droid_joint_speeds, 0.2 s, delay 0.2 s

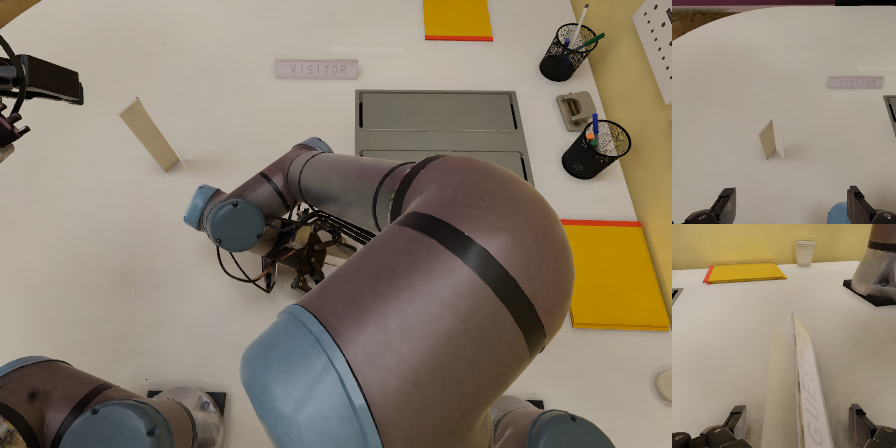R joints 132 -55 100 -84 -118 -20, 293 -6 17, -19 -81 -56, -97 23 0, 83. L joints 72 -127 113 -104 -80 -195, 372 345 425, 49 2 -87, 0 -100 -2, 88. Camera 76 2 765, 39 2 -92, 2 -100 -1

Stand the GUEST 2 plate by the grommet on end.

[0.00, 0.01, 0.03, -0.07, 0.02, -0.02, 0.13, 0.00, 0.00, 0.00, 0.00, 0.00, 0.00, 0.00]
